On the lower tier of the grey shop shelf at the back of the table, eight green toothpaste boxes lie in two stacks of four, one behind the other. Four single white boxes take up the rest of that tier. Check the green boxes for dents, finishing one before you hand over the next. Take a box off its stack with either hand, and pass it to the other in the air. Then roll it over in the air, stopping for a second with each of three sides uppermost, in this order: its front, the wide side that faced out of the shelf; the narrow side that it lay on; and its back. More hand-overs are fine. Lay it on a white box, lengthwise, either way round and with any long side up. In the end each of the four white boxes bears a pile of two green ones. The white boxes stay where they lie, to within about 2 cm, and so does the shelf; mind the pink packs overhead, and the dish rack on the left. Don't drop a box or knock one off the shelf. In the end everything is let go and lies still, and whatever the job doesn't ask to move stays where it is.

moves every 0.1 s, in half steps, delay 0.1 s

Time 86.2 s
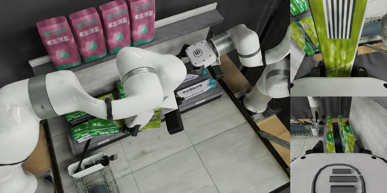C560 R533699401412539472469498595067e677636385 L485678327456590494485499599039e418631303

R521550546496504500500e469490479
R510520520e489498493
R502504503
hold
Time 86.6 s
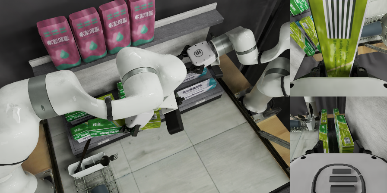C560 R537708408412539473470500596067e670634381 L485678327456590494485499599039e418631303

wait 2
R493508504 L509498495490496495490
R486518508 L517496490479494489490
R485522509 L520494495473490486490
R485522509 L519494493468488486490
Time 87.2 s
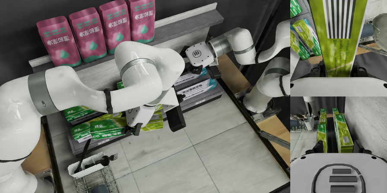C560 R535711410412539473470500596067e666632382 L488677324463591480482515597039e418632305

R485520509 L518494496468488486490
R485520509 L518496496467490485490
R483522510 L520496495467488485490
R483522510 L517496494468488486490
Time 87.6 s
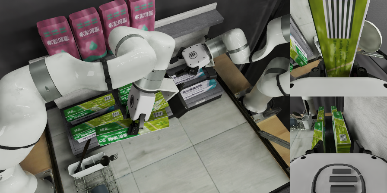C560 R531715412412539473470500596067e658629386 L493676322476586455478541589039e418633309

R482520509 L517496494468490486490
R480518505 L517496494467488487490
R478516499 L517498494467488487490
R476514496 L517500494467490485490
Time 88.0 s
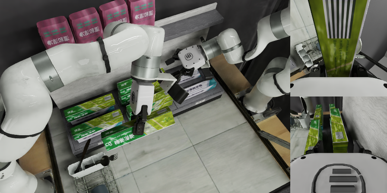C560 R528719413412539473471500596067e651627390 L498674320489574433478564574039e417633312

R475512494 L516498492467490485490
R474510492 L516498492467488487490
R473510491 L516498492467488487490
R473510491 L516498492467490487490
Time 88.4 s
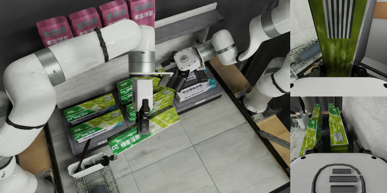C560 R523722412412539473471500596067e644627393 L502672318503555417482582554039e416634315

R473510491 L516498492467490487490
R473510491 L518500491467490487490
R475510490 L518500491467490487490
R476508491 L516498492466490486490
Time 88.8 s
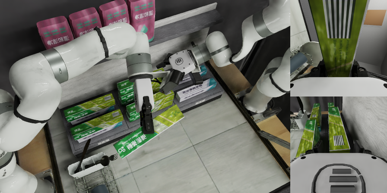C560 R518724410412539473471500596067e639626396 L506671316513535407488593534039e415634316

R485504495500498500460 L516498492464488487490
R495498499500498500460 L517498490465490489490
R500498500500500500469 L509502492470492490490
R500498500501502502487 L502504496476494491490
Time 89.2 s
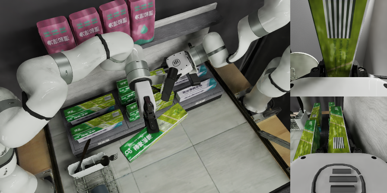C560 R516725409412539472470500595036e637627397 L510669314524506403498600506039e415635319

R500498500501500502490 L499502498485496495490
R499498498500500500492
R500486500500500500492
R502476496500500500492
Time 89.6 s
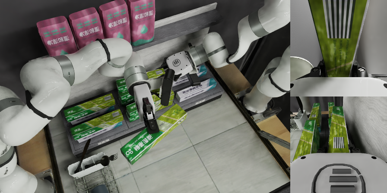C560 R516724409412539472470500595035e638627396 L510670314526500403500600500039e415635319

R509474492
R515480486
R517486482
R519488481
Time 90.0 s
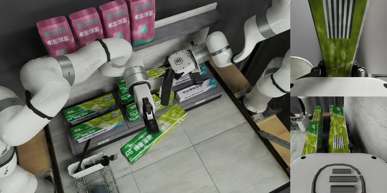C560 R518720407412539473470500596035e644627393 L510670314526500403500600500039e415635319

R519486481
R517486482
R517486482
R520486483
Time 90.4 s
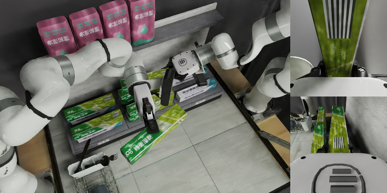C560 R522717404412539473470500596035e650627390 L510670314526500403500600500039e415635319

R513492490
R502498496
R505500497 L488500503510502508490
R510500494 L477500505520504514490
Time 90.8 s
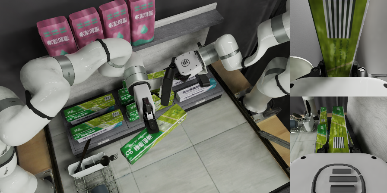C560 R524716402412539473470500595035e653628388 L509670314525503403497600502039e414635318

R513500494 L474494507528506516490
R513500494 L473496505530508519490
R513498494 L474494504533508520490
R513498494 L475496506533508520490
